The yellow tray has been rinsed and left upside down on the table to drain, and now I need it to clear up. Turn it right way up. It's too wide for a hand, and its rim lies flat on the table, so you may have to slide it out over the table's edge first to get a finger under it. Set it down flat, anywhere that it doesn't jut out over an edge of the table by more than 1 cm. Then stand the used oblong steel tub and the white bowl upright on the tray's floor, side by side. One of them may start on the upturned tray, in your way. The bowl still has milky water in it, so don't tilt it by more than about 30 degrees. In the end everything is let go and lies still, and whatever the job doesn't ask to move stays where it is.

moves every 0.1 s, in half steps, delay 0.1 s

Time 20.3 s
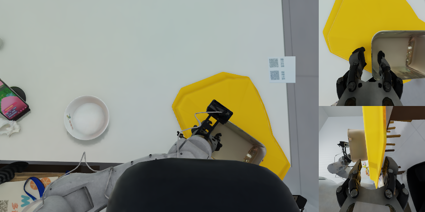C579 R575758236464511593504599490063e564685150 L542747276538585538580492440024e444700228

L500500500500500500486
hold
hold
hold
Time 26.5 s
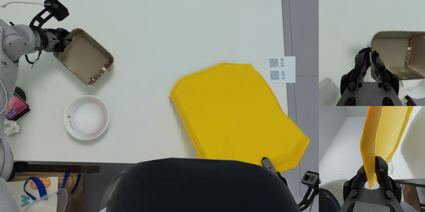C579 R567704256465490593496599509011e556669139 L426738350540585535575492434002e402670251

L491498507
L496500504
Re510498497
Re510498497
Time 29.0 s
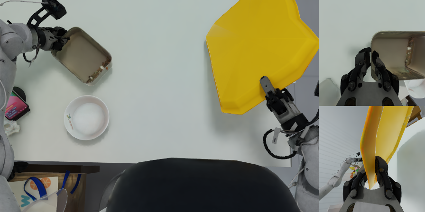C579 R563682305454512588562576522011e586699175 L424738351540584535575492434002e403669252

R498484518510490463490
R497490512508488463490
R499496508508488463490
R499498506510488465490
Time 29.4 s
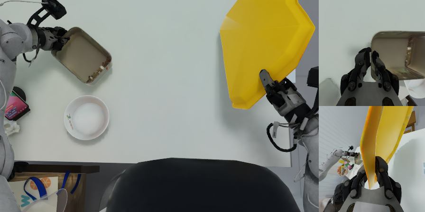C579 R562680308451520585577555532011e596697182 L424738351540584535575492434002e403669252

R500506502510488465490
R500510498510486465490
R501518492510486465490
R503524490510486465490
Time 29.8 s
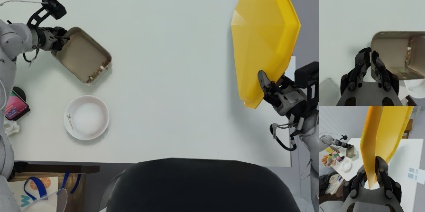C579 R561682307448527581584532543011e604693184 L424738351540584535575492434002e403669252

R504526486510486467490
R504528482510486467490
R503532476512486467490
R501532474513484469490e499488472
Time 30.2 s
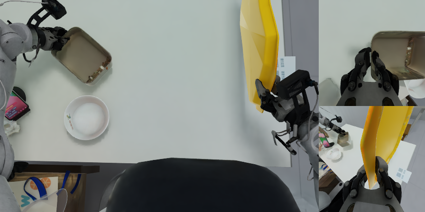C579 R561688304447535577583507555011e607689181 L424738351540584535575492434002e403669252

R502538468513484469490
R504542466513484469490
R502546460513482471490
R503548458513482473490
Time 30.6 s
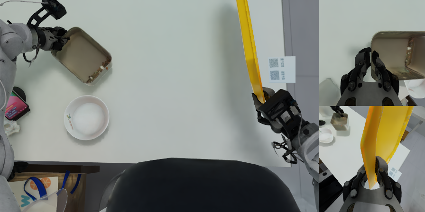C579 R561697297445540573574481565011e607687174 L424738351540584535575492434002e403669252

R502550460513484473490
R502550464513482473490
R501550470513480473490e521462474
R503554476515482473490e536454484
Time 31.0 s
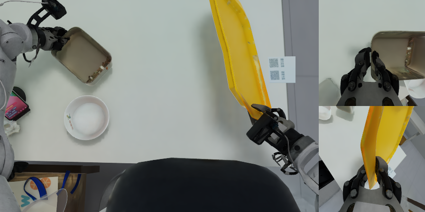C579 R561707289444545570558460571011e605683167 L424738351540584535575492434002e403669252

R498556480513478473490
R498556484513478473490
R501552494515478473490
R498552498513478475490
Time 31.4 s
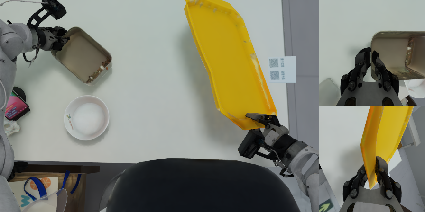C579 R561718286443549566536442573011e611677166 L424738351540584535575492434002e403669252

R498548502515478473490
R497544506517476474490
R498542504517476476490
R502538504517476476490
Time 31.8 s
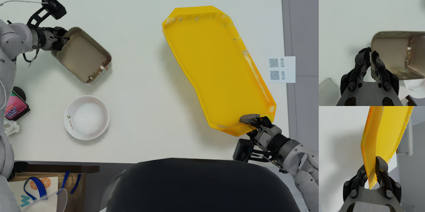C579 R561728286442553562511430570011e618673172 L424738351540584535575492434002e403669252

R500534504517476476490
R500532504517476476490
R500530504517474476490
R502528504517474476490
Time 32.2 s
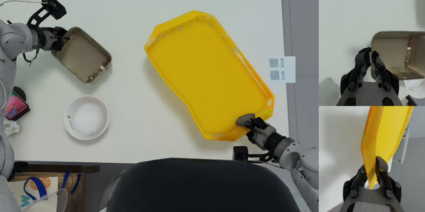C579 R561736286442557558486423562011e622671179 L424738351540584535575492434002e403669252

R502530504519474476490
R500534502519474476490
R500542502514480483490
R500542504511486489490
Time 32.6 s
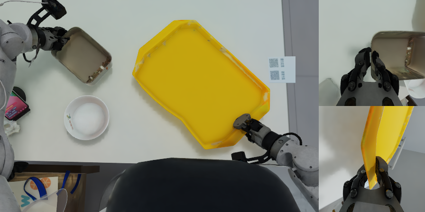C579 R560743286441560554462420547011e625670184 L424738351540584535575492434002e403669252

R502538504511490493490
R500518504506494499490
R500516504
R499516506504500500490
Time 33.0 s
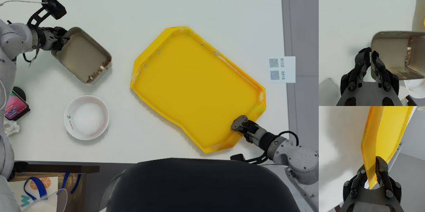C579 R561750286441560553456420541011e624673186 L424738351540584535575492434002e403669252

R500518504
R500514504504500502490
R500510504
R500512504
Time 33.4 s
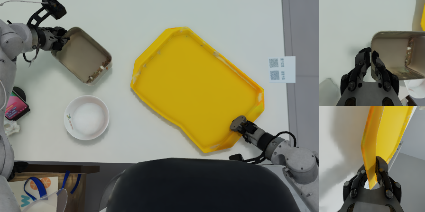C579 R561754286440559554457419540011e622676187 L424738351540584535575492434002e403669252

R500512504504500502490
R500510504
R500504502
R500498504
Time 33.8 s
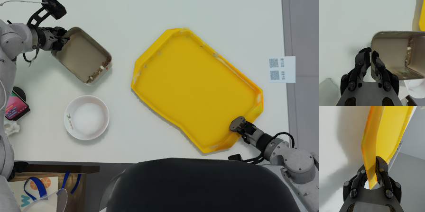C579 R561757286440558555458419540011e621678187 L424738351540584535575492434002e403669252

R500496504
R500496504
R500496504
R500496504
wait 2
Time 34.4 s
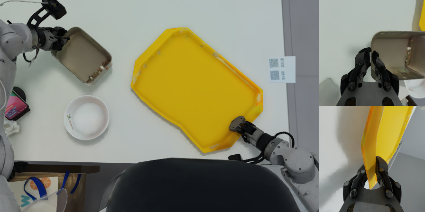C579 R561756286440558555458418539011e621678187 L424738351540584535575492434002e403669252

hold
hold
R500500500500500500523
R500500500500500500523
R500502498500500500517
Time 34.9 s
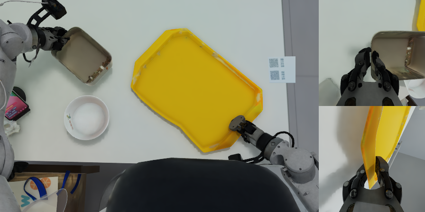C579 R560756286440557555458418539022e621678187 L424738351540584535575492434002e403669252

hold
hold
R502504498
hold
R518502482
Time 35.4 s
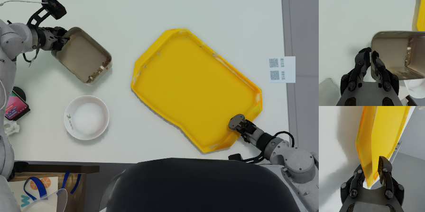C579 R560756286439557556458418539032e621677186 L424738351540584535575492434002e403669252

R534500468
R545502459
R545504457
R541482460
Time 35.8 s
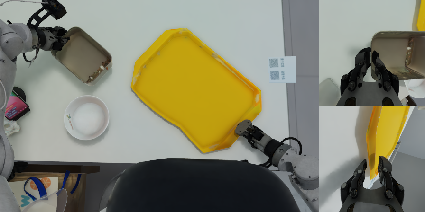C579 R567755281439556556459417538032e624671184 L424738351540584535575492434002e403669252

R538458464
R532432469
R528422469
R513454477
